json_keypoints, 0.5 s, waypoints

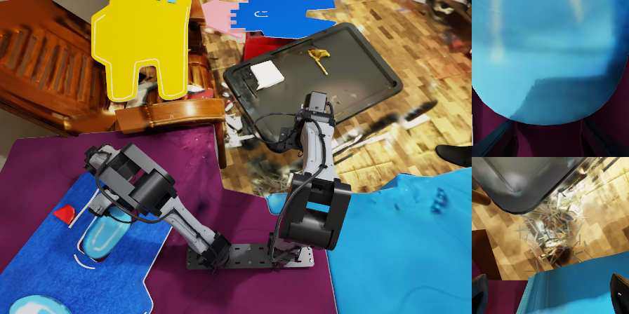R 318 -175 130, 32 -8 -95, -25 -97 0, 98. L 167 417 17, -33 16 -93, 49 87 -3, 50. Camera -104 29 838, 48 1 -88, -2 -100 -2
{"right": {"points": [280.1, -165.8, 243.4, 332.9, -118.4, 130.1, 303.2, -232.5, 129.9]}, "left": {"points": [206.9, 397.9, 128.0, 183.9, 447.7, 15.7, 149.6, 387.1, 17.5]}}

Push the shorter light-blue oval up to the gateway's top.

{"right": {"points": [279.4, -165.4, 243.7, 332.1, -117.8, 130.3, 303.6, -232.3, 130.4]}, "left": {"points": [216.3, 393.7, 137.8, 193.8, 445.5, 26.3, 159.5, 384.3, 26.8]}}
